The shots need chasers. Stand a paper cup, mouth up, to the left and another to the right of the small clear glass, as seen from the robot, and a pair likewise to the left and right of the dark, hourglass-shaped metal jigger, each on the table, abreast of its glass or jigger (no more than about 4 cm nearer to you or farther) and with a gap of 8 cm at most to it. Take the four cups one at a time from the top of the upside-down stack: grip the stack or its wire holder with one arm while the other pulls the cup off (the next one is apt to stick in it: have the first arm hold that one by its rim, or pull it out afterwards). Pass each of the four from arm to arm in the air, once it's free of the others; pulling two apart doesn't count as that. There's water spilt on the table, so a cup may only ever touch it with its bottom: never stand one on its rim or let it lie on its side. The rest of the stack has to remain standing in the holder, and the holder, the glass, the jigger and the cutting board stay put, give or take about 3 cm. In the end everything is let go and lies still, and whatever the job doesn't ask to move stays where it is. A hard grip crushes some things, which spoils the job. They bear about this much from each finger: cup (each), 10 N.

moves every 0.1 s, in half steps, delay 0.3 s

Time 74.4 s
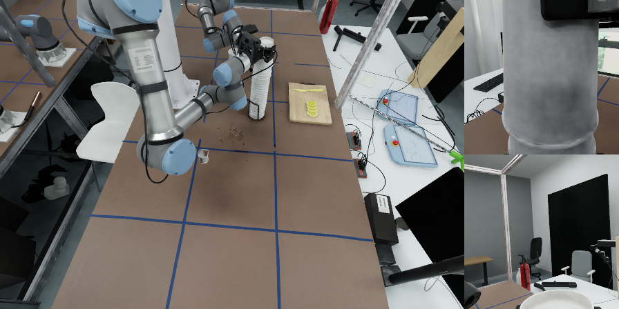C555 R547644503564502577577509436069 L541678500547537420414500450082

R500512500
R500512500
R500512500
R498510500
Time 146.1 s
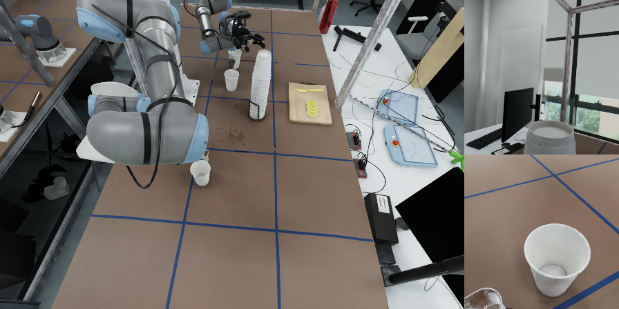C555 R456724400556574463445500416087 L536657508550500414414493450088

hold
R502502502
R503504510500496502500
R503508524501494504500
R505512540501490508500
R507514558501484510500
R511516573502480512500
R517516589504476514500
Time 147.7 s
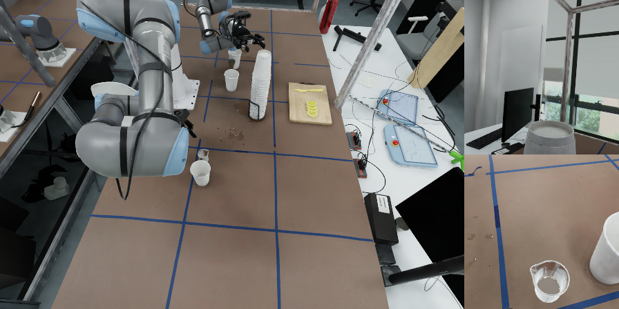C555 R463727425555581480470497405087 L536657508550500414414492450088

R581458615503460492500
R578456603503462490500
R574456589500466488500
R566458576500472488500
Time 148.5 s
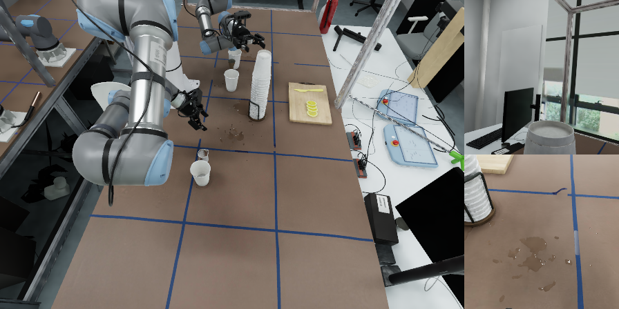C555 R479719450562579500499500400087 L536657508550500414414492450088

R509494509
R505496505
R502498502
hold
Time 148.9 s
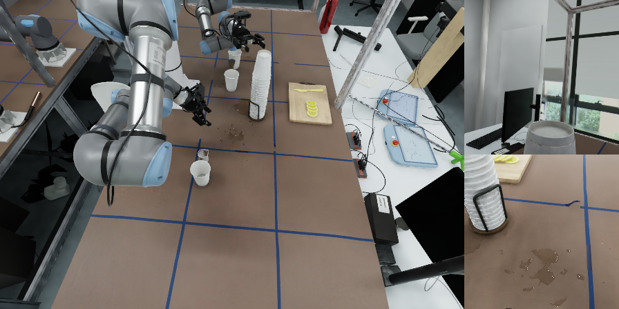C555 R483717454564577503505500400087 L536657508550500414414492450088

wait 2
R504502503
R511506509502498504500
R521510520505496505500
R536514532509490507500
R552514548513484506500
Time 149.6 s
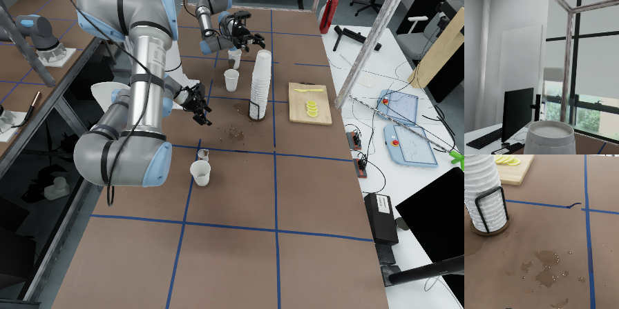C555 R484716454564576503505500400087 L536657508550500414414492450088

R573508563517476506500
R593496579522468501500
R611478593526460497500
R628456601529450486500
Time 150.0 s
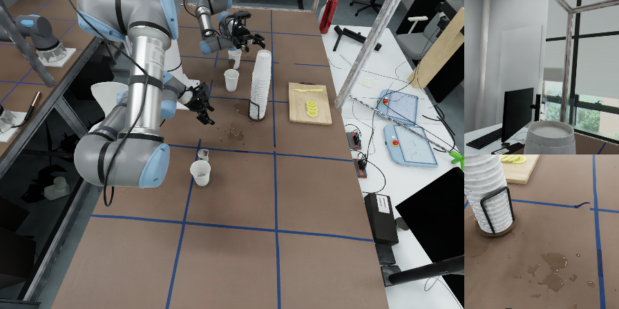C555 R487718458562578508509503400087 L536657508550500414414492450088

R640430605529442478500
R648406602528436466500
R649382594525432457500
R644364583521432447500
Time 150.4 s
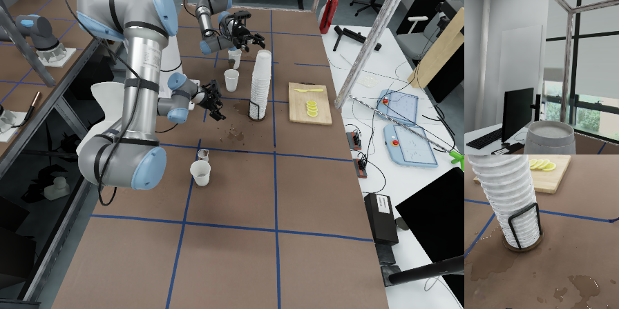C555 R500716468560576525524513404087 L536657508550500414414492450088

R630354568519434441500
R613354552514438438500
R593366537511446440500
R572386525507456447500
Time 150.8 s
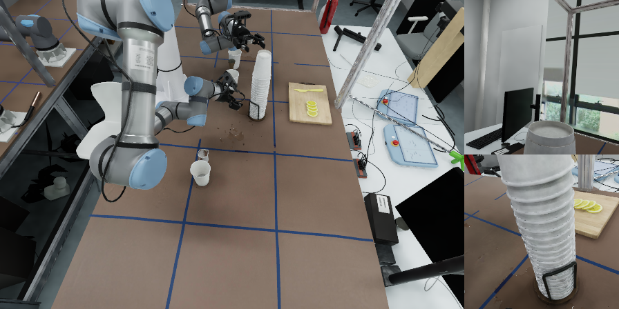C555 R518703480561562550551517416087 L536657508550500414414492450088

R550414514505468459500
R531444508503480473500
R517468504502488486500
R508484501501494494500
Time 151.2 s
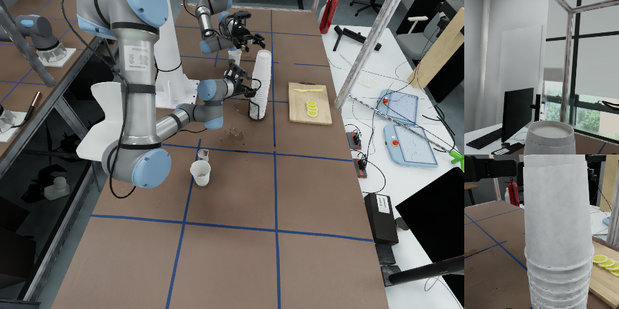C555 R530687485560544567572506431087 L536657508550500414414492450088

R502494502
hold
hold
hold
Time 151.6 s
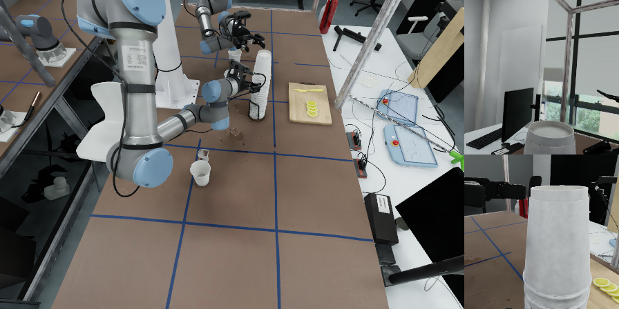C555 R533682486559538571577500436087 L536657508550500414414492450088

hold
R504504503500500500491 L505500491
R509510509500500500491 L512500480
R513512510500500500491 L515500474
R516514512 L518498465
R518516514500500500494 L520498463498500500500
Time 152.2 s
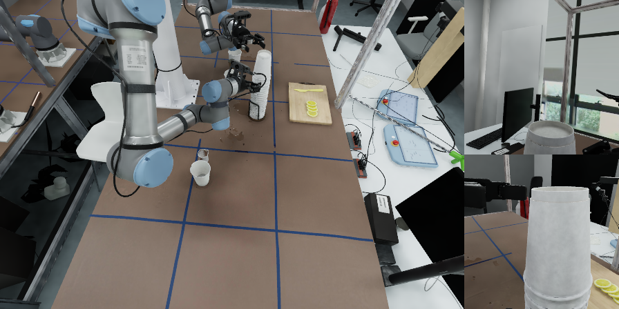C555 R533682486559537571577500436087 L537657508550500414414492450088

R518514514 L520498463
R516514514 L520500465
R516514514 L520500465
R516514514 L518500467
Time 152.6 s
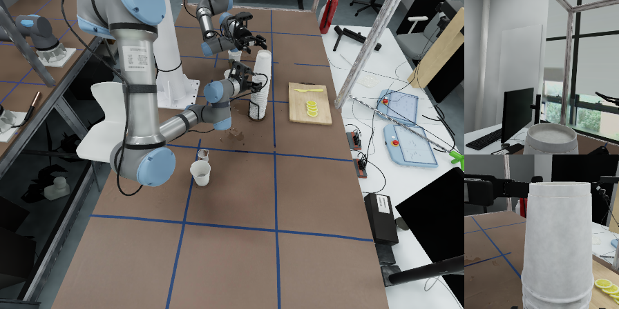C555 R535684488559538571577500436078 L539657505550500414414493450088

R514512512 L516500470
R513512510 L515498472498500500500
R511510509 L513498476
R511510509 L511498478
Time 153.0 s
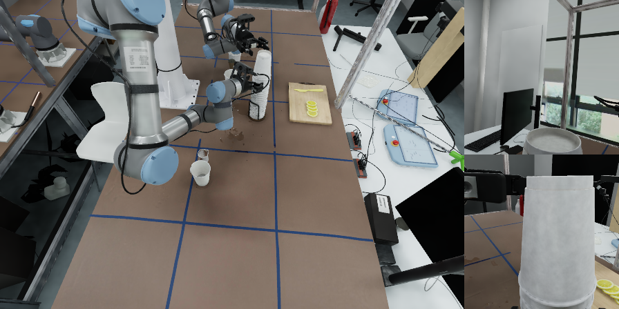C555 R537685489559538571577500436077 L541657501550499414414492450088

R509508509 L511498478
R509508507 L510500481
R507506507 L510500483
R507506505 L508500485
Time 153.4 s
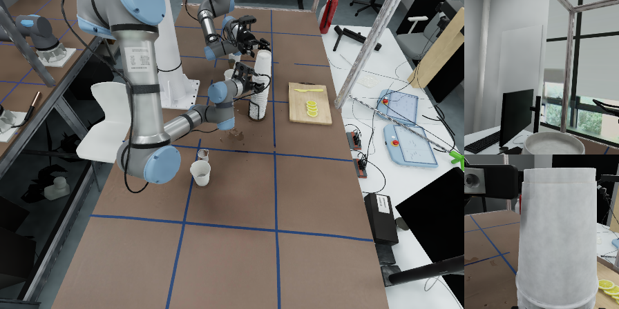C555 R538687491559538571577500436077 L543657498550499414414492450088

R507504505 L506498487498500500482
R506504503 L506498487498500500482
R504504503 L506498487498500500482
R504504503 L507498489
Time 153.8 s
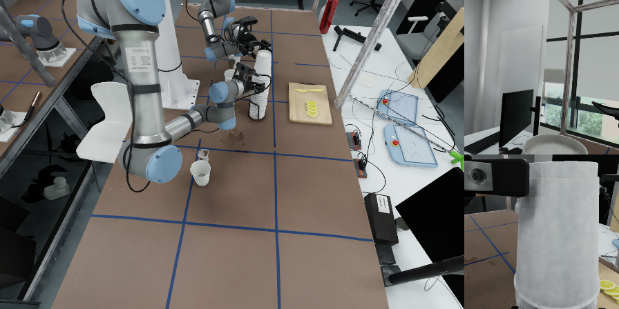C555 R539687492559538571577500436077 L544657496550499414414492450088

R504504503 L505498489498500500488
R504504503 L505498491
R504504503 L505500491
R504504503 L505500491
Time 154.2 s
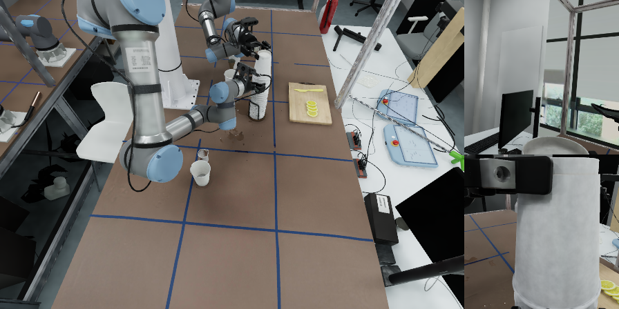C555 R540688492559538571577500436077 L544657494550498414414492450070

R504504503 L505500491
R504502503 L505498491
R502502504 L505498491
R502502502 L503498492
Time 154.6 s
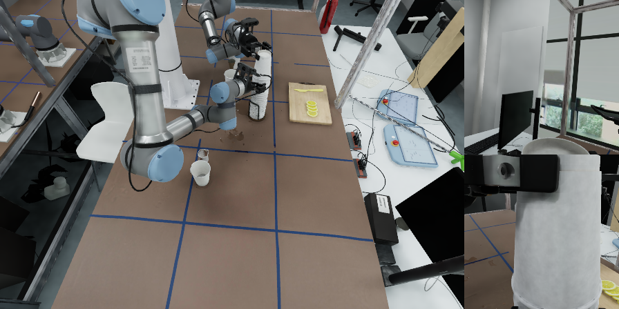C555 R540688493559538571577500436077 L545657494550498414414491450070

R502504502 L503498492
R504504501 L503498492
R502502502 L503498492
L503498494
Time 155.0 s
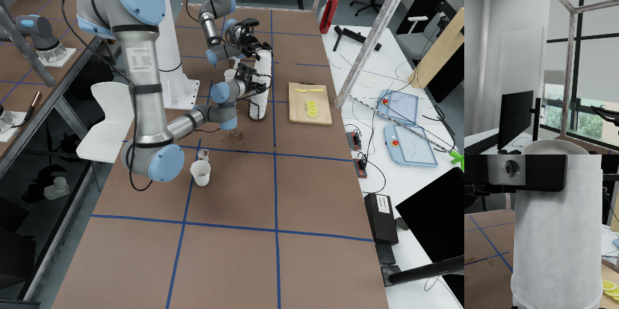C555 R541689493559538571577500436077 L545657493550498414414491450070

L501498496
hold
hold
hold
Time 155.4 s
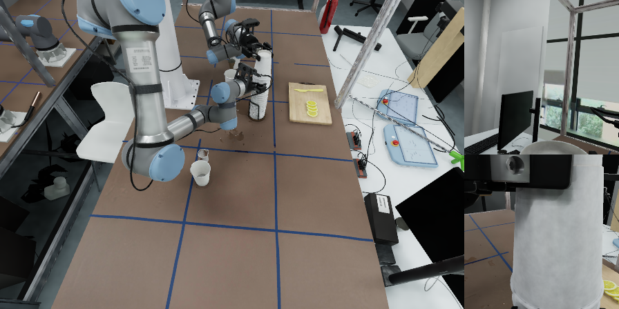C555 R541689493559537571577500436077 L546657492550498414414491450070

L500502498
L500504500
L500506500
L500508500
L500508500
L500508500
L498508500
L498510500
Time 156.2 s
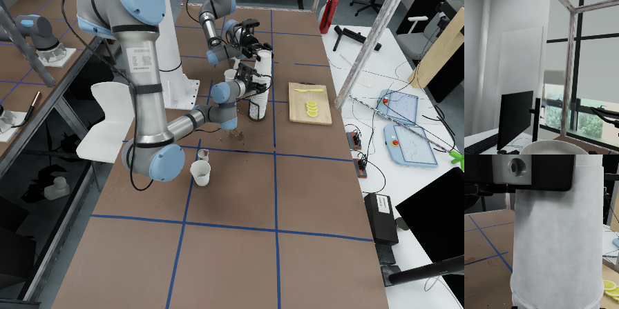C555 R541689493559538571577500436077 L546657492550498414414491450070

L498510500
L498510500
L498510498
L496510499
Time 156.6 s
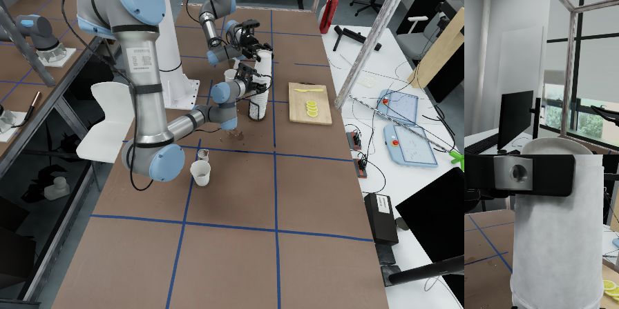C555 R541689493559538571577500436077 L546658492550498414414491450070

L496510499
L496510501
L496510501
L496510501
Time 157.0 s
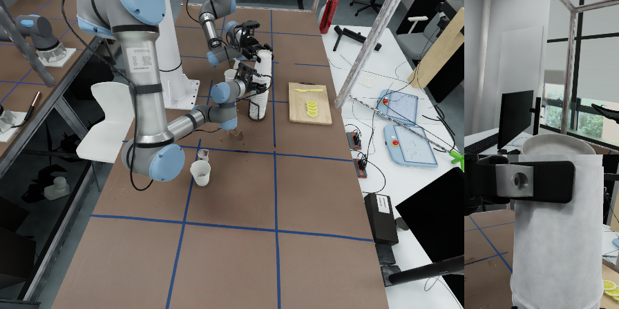C555 R541689493559538571577500436077 L546659492550498414414491450070

L498510500
L498512500
L498512500
L496512499
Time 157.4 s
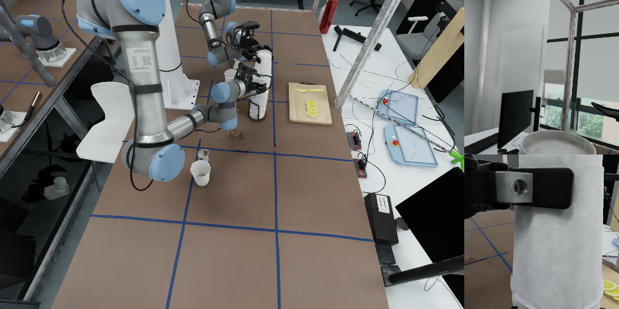C555 R541689493559538571577500436077 L546660492550498414414491450070

L496510499
L496510499
L496512499
L500500500
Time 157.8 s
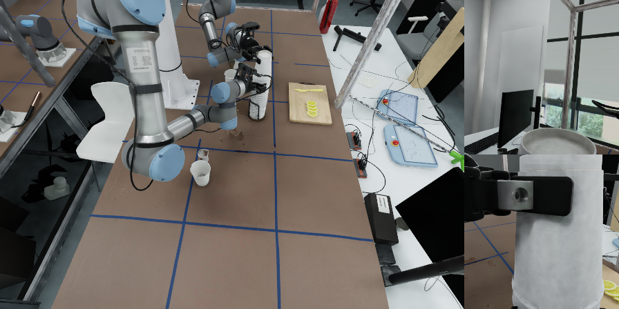C555 R541689493559538571577500436077 L546661492550498414414491450070

hold
hold
hold
hold
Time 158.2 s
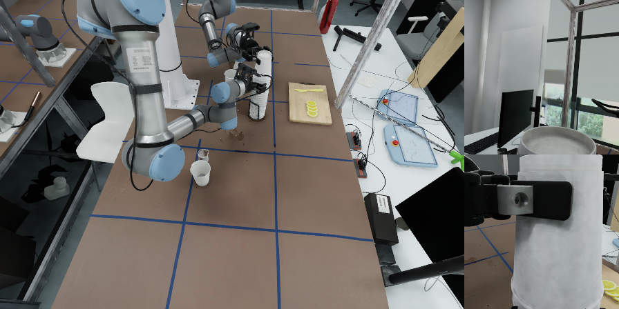C555 R541689493559537571577500436077 L546661492550498414414491450070

hold
hold
hold
R502502502 L500504502
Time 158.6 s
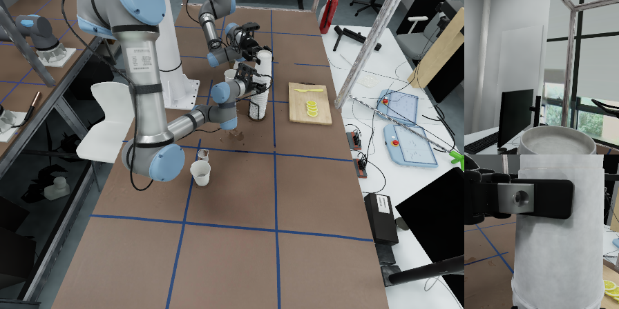C555 R541689493559537571577500436077 L546661492550498414414491450070

R502502504 L500504500
R504502503
R505502505
R505502505
R505502505
R507502505
R507502505
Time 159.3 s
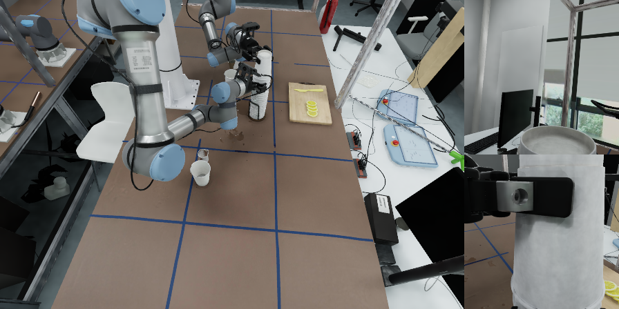C555 R541689494559537572577500436077 L546661492550498414414491450070

R507502505
R507502505
R507500505
R508500503
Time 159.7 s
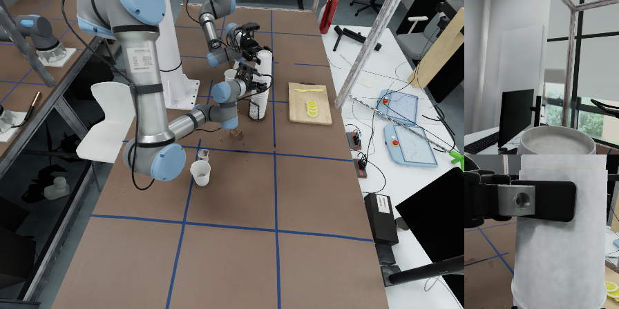C555 R542689494559537572577500436077 L547661492551498414414491450070

R500500500
R500500500
hold
hold
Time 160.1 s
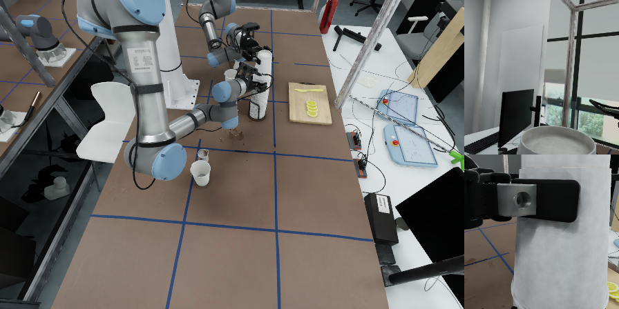C555 R542689495559537572577500436077 L547661492551498414414491450070

L500498502498500502500
L500498502497500504500
hold
hold
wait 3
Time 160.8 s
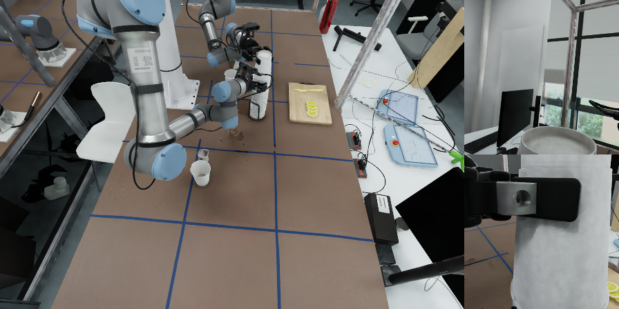C555 R542689495559537571577500436077 L546661492550498414414490450070

hold
hold
hold
L500500500500500502500
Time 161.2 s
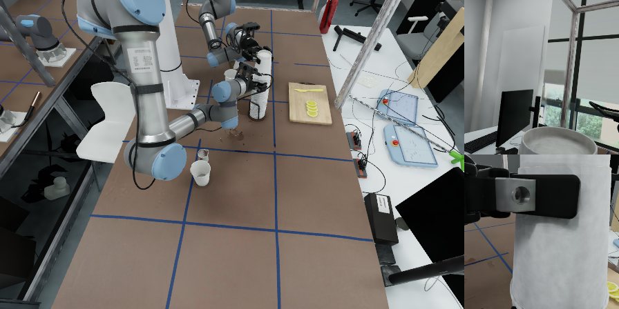C555 R542689495559538571577500436077 L546661492550498414414488450070

hold
hold
hold
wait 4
L500500500498500500500
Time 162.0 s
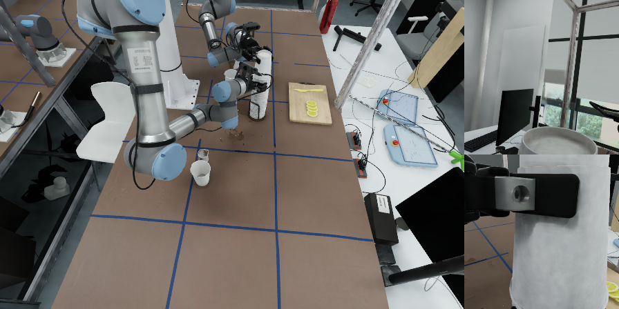C555 R542689495559538571577500436077 L546661492550498414414488450070

hold
hold
hold
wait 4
L500498498
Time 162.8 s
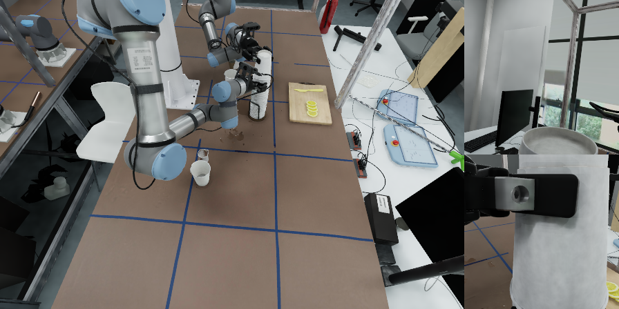C555 R542689495559538571577500436077 L546661492551497414414487450070

hold
L500496500
L500496500
L500492500
L498488500
L500476500
L500466502
L500438502
L502412504
L502384504
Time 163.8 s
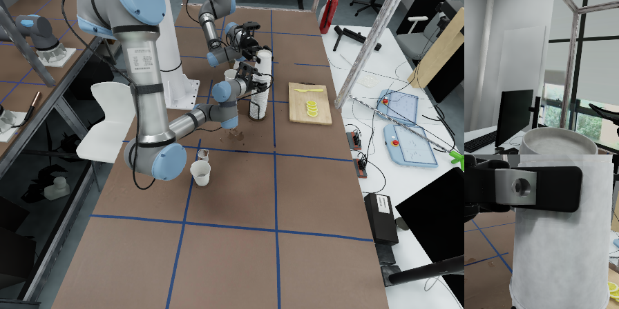C555 R542689495559538571577500436077 L546660492551498414414487450070

L503364506
L503364506
L503372506
L503394506
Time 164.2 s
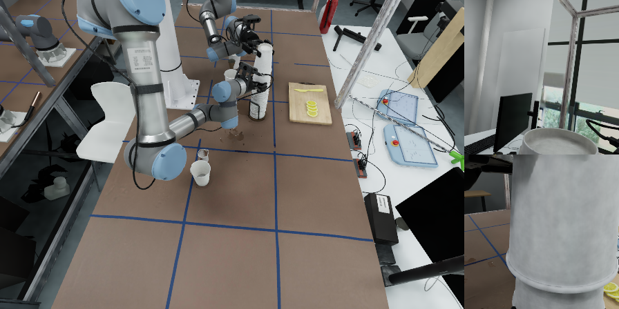C555 R542689495559538571577500436077 L546650491550497414414487450070

L502414504
L502442504
L502464504
L502478504
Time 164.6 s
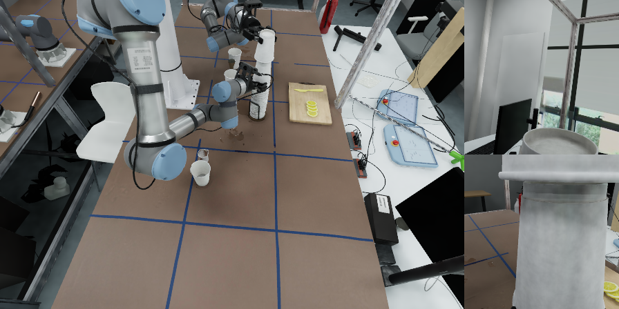C555 R542689495559538571577500436077 L546635492550498414414487450070

L502488504
L502492502
hold
hold
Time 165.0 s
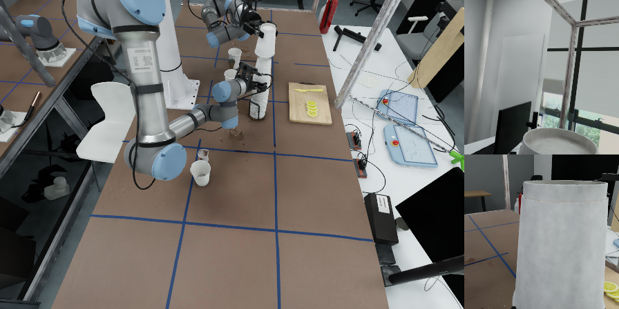C555 R542689495559537571577500436077 L546630492550498414414487450070

hold
hold
hold
hold
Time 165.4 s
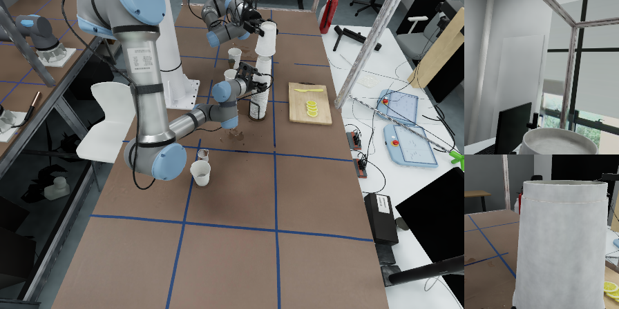C555 R542689495559537571577500436077 L546629492550497414414487450070

L500504500
L500504500
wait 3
R500500500500500500510 L500502500524498463500
R500500500500500500510 L498502500547498424500
R500500500500500500510 L500502500566496387500
R498500498500500500510 L498500500581496363500
R498500496500500500506 L498500500588496350500
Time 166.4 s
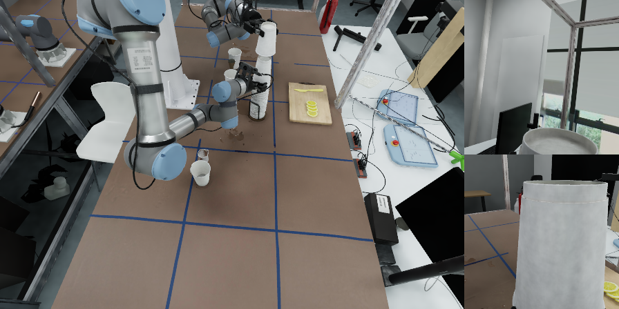C555 R542689495559537571577500436077 L546629492551497414414492450070

R496500497 L500500500591496345500
R496500497 L500500500571496378500
R496500497 L500500500573496376500
R496500497 L500500500574496372500
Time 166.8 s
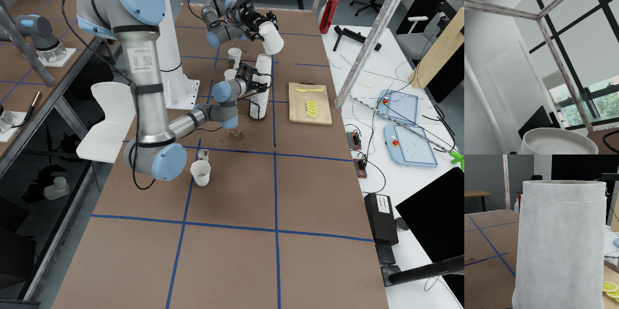C555 R542689495559538571577500436087 L546629492551498414426550455070

R496500497 L500500500560498398500
R494500497 L500500500565498389500
R494500497 L500500500570496380500
R494500497 L500498500556498404500
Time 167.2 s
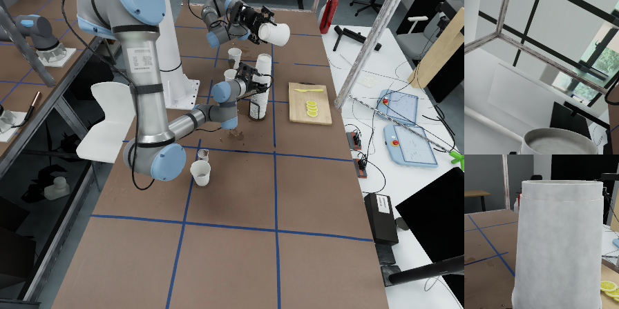C555 R542689494559538571577500436087 L546630492551498414472594481070

R494500497 L500498502563496391500
R494500497 L500498502570496380500
R494500497 L500498502580496365500
R494500499 L500498502586496352500
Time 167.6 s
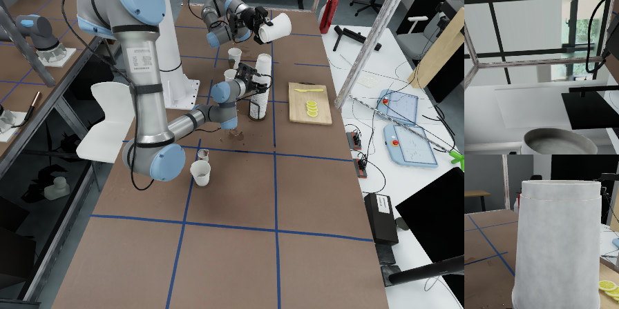C555 R541689494559538571577500436087 L546630492550498414516599506070

R496500499 L502498502591496345500
R496500501 L502498502593496341500
R496500501 L502498502571496376500
L502498502551498411500
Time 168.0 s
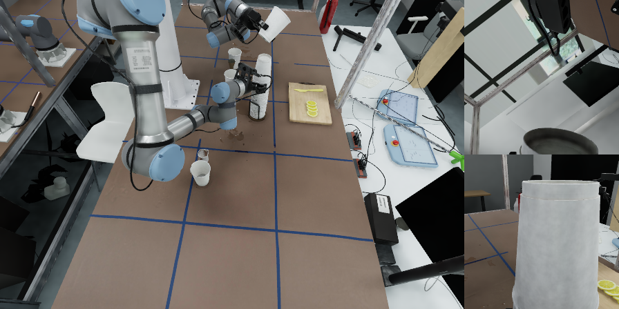C555 R541689493559538571577500436087 L546630492550498414558575532070

L502498502531498446500
L502498502517498472500
L502498502508500487500
L502498502503500494500
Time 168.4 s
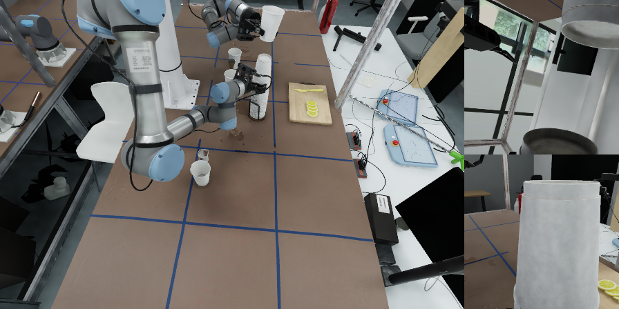C555 R540689493559538571577500436087 L546630492550498414584524548070

hold
hold
hold
hold
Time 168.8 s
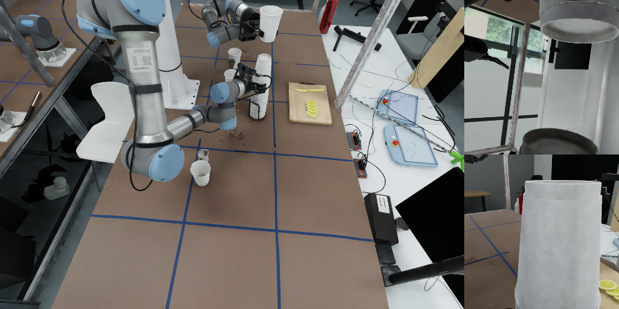C555 R540689493559537571577500436087 L546630492550498414586513550070

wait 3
R493456491
R486410482
R479368474
R476338467
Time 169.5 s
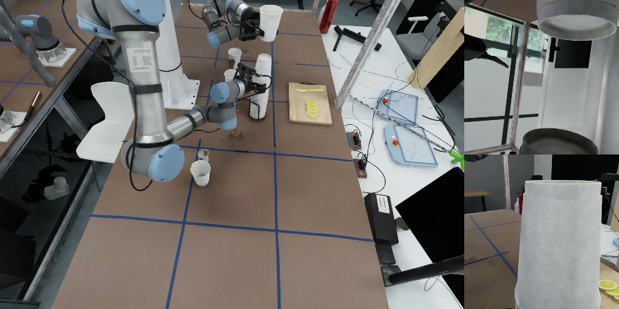C555 R540689493559537571577500436087 L546629492550497414586513549070

R471324465
R478362473
R476360473
R476356471
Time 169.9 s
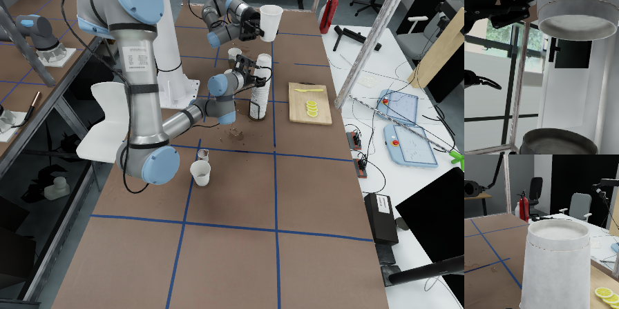C555 R538673490559537571577500436087 L546629492550497414586513549070

R474340469
R471328465
R476364473
R476360471
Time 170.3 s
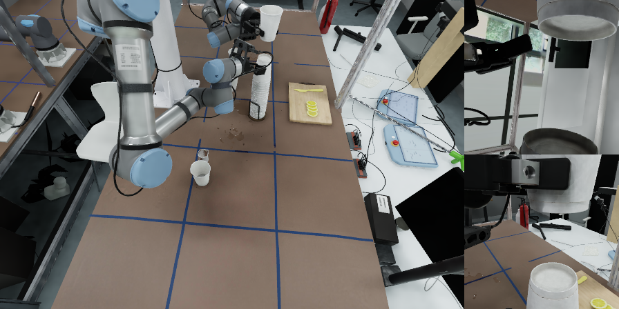C555 R535655487559537571577500436087 L546629492550497414586513549070

R474356471
R474340469
R477364475
R481394480
